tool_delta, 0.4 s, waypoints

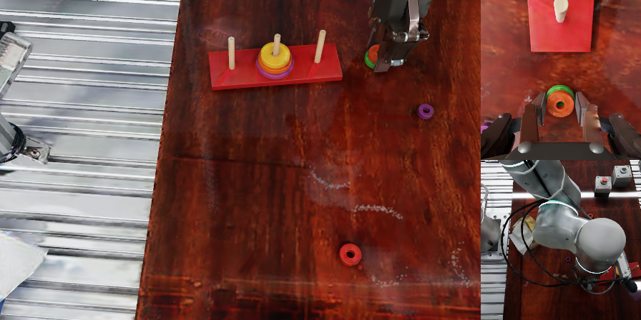R 197 539 445, 0 100 0, -10 0 99, 35. Camera 557, 0 89 45, 100 -1 0

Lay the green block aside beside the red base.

R500500498501501501527
